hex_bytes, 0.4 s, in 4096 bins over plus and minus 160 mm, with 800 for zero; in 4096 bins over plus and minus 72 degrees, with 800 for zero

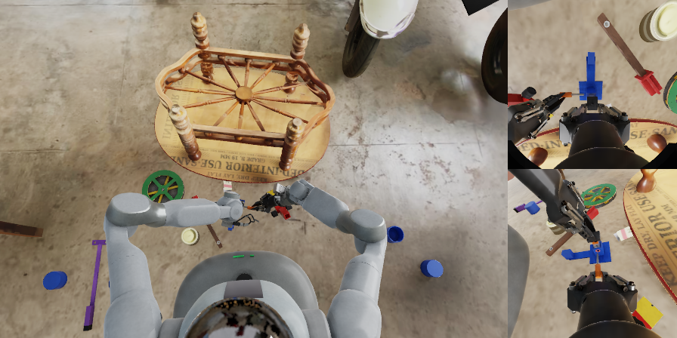R 26 1387 263, -65 76 -7, 19 25 95, 14. L -56 1341 281, 3 96 29, -98 -3 21, 26. Camera 1426, 2 95 31, 100 -2 0

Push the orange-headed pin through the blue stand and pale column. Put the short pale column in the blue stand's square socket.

8047FF7FA800800800FFF8217F9887800800800D9E
